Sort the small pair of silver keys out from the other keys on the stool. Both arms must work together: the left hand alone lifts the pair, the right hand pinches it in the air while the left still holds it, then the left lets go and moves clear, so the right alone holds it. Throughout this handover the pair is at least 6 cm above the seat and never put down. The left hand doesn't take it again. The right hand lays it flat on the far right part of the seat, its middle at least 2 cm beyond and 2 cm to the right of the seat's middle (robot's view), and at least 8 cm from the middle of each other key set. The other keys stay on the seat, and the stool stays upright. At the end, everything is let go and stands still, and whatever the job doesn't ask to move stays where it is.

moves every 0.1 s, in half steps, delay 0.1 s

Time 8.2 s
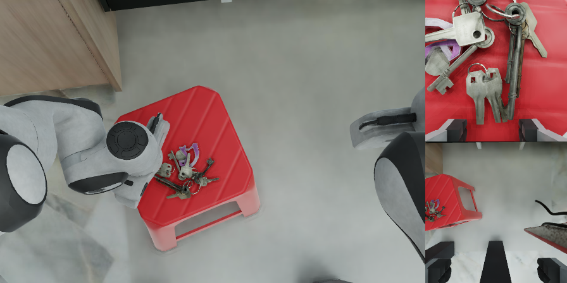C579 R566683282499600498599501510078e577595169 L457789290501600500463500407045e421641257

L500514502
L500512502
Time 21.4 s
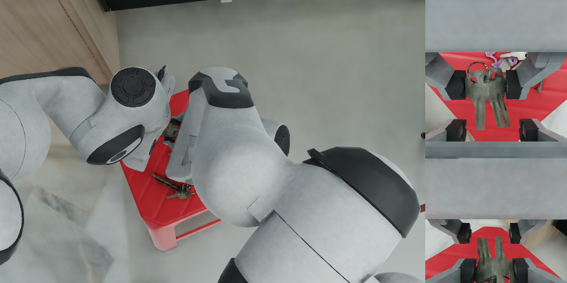C579 R471763305428565524531499595032e519628243 L463764307500600501468501405045e422625249

hold
hold
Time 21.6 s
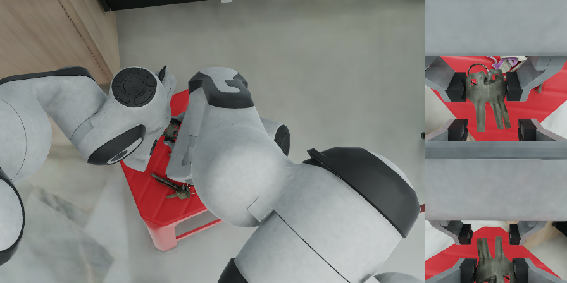C579 R471763305428565524531499595032e519628243 L463764307500600501468501405043e422625249

hold
hold
L480486496
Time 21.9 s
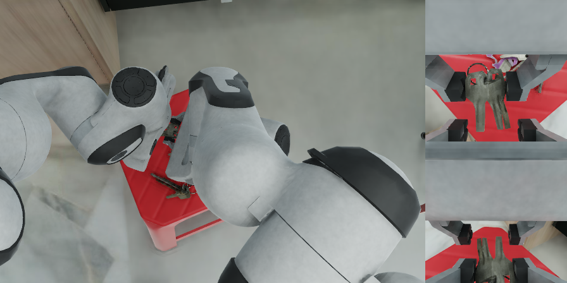C579 R471763305427564524531499595032e519628243 L463764307500600501468501405043e422625249

L464472494
L445458480
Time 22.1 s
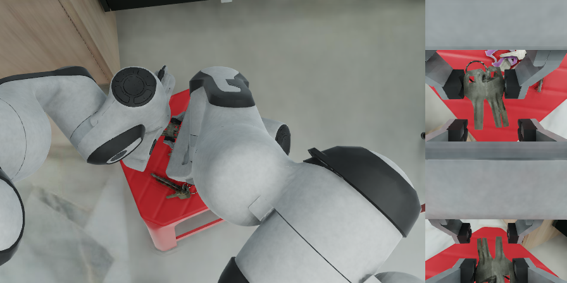C579 R471763306427564524531499595032e519628243 L462764307500600501468500405043e422625248

L432446463
L430440446
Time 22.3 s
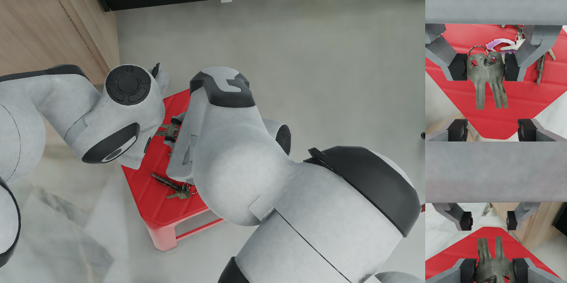C579 R471763305427564524531500595032e519628243 L459762307498600501469501405043e421623246

R503500503 L436440427497504495500
R509500508498500498500 L442440416497504495500
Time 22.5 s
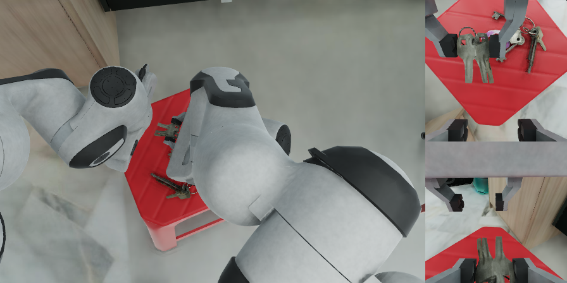C579 R471763305427564524532500595032e519628243 L453759305497600501469501405043e419619242

R514500511 L448444409497504493500
R514500511 L465454423497504493500
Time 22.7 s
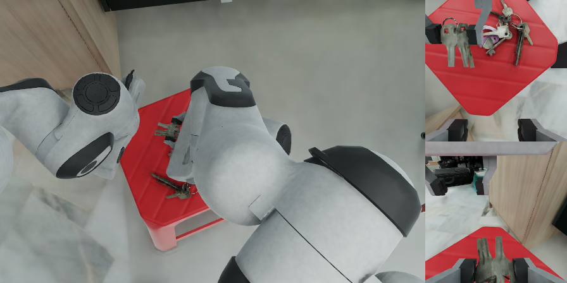C579 R472763306427564524532500595032e519628244 L448755300497600501469500405043e417615237

R521504517499498496500 L468458422499504494500
R526506522497498493500 L468460418499504496500
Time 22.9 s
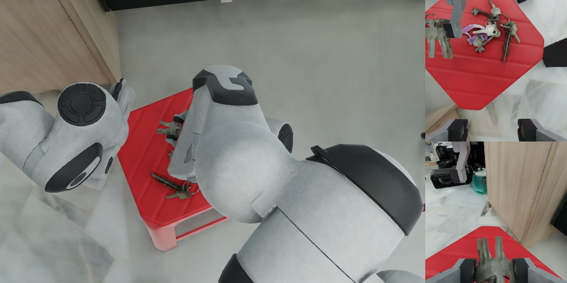C579 R473763307428564525533500594032e520628244 L444752295498600500469500405043e417611233

R531510525498498491500 L466458409
R526510522497498493500 L473464423
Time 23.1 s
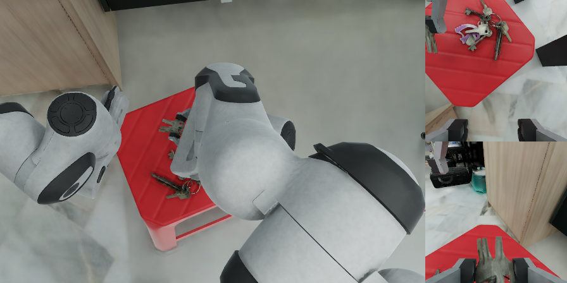C579 R474763308428565525533501594032e520628245 L441750291498600500469500405043e417608229

R535528530498496491500 L475466427
R543548540498496489500 L478468430
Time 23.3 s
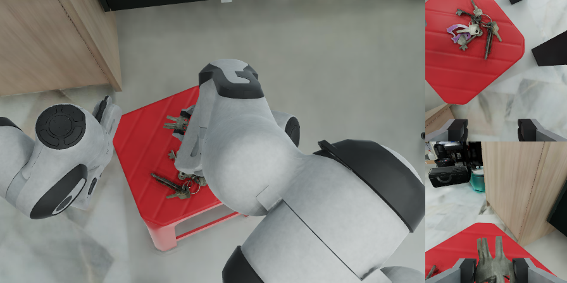C579 R477763310429566525533501594032e521628246 L438748286498600500469499405043e418605225

R537546537498496491500 L489476447
R531568537498496491500 L493480456
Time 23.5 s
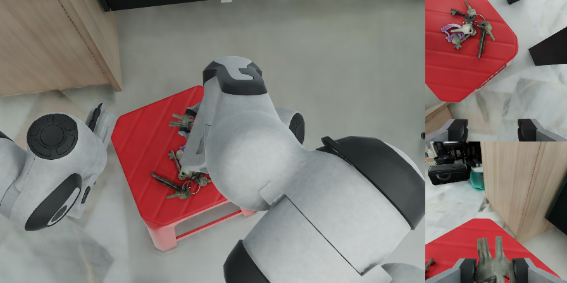C579 R480765311430567524533501594032e521629247 L436747282498600500469499405043e419603221

R521580535498496491500 L496484462
R514584532498496491500 L498486469
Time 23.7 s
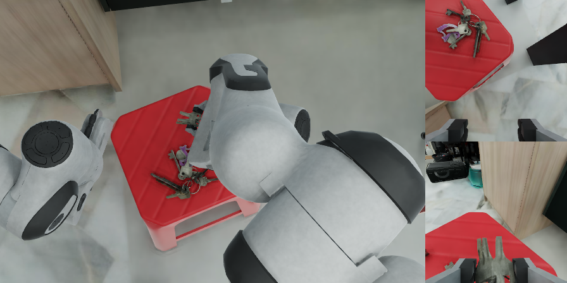C579 R483768313431568524534501594032e521631249 L435746279498600500469499405043e420602219

R506582528498496491500 L501488476
R503574525498496491500 L502490480
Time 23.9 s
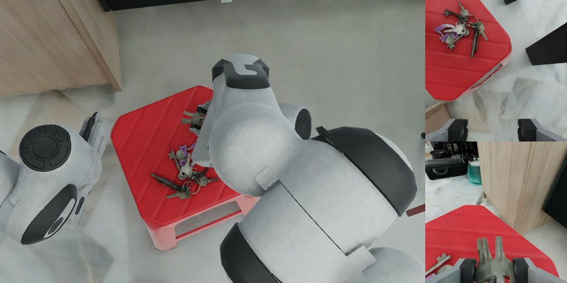C579 R485774314432569524534501594032e520635251 L435745278498600500469499405043e420601218

R499564522499496494500 L505492485
R496552520499496494500 L505494487
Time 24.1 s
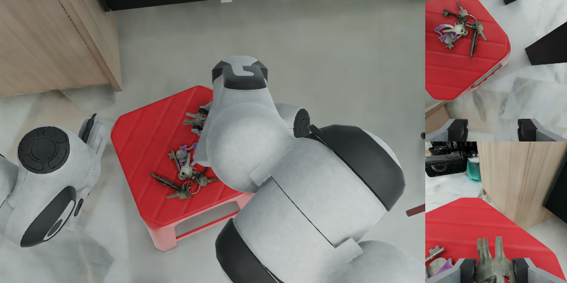C579 R486778315433570523534501594032e519639252 L434745277498600500469499405043e421600218

R496542518499496494500 L506494489
R496536518499496494500 L504494489
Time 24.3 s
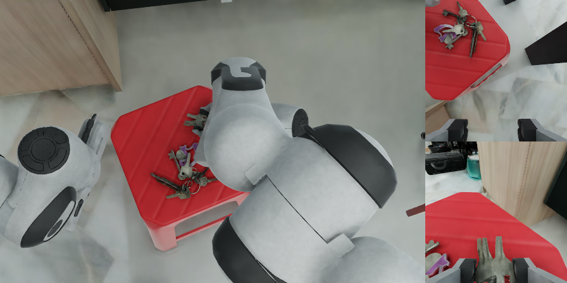C579 R486781315433571523534501594032e518642253 L434745277498600500469499405043e421600218

R497534516500496492500 L504494489
R497530516500496492500 L500496492
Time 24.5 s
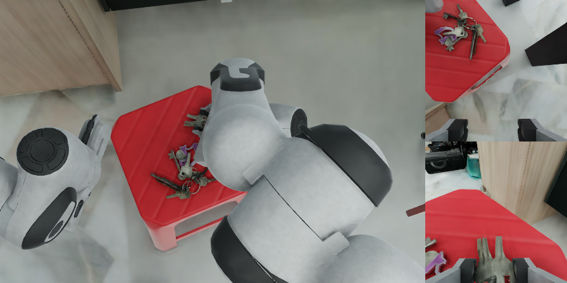C579 R486783315434571523533501594032e518643253 L435744277499600500468500405043e421600217

R497528516498496489500 L499498496
R497528514499496487500
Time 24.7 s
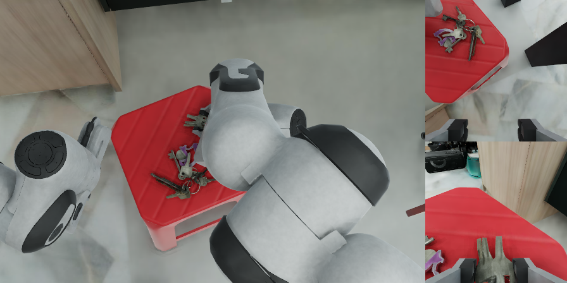C579 R486784316434572522533501594032e517645254 L435744276500600500468500405043e421600216

R497526514499496487500
R496526511498496489500
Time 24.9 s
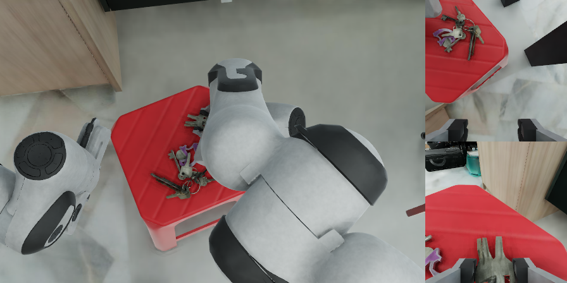C579 R486785316435573522533501594032e517645254 L435744275499600500468500405043e422599216

R494522511500496490500
R494520509500496492500
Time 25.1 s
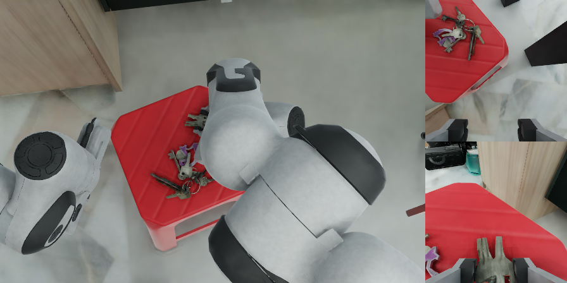C579 R486786316436573522533502594032e517646254 L435744276499600500468500405043e422599216

R494516509500496492500
R494514507500496492500
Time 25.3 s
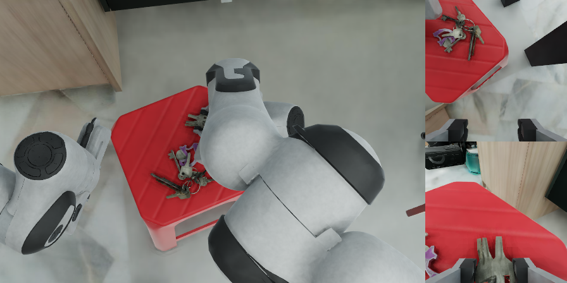C579 R486787316436574522533501594032e517646254 L435744276499600500468500405043e422599216

R494514507500496492500
R494514509500496492500
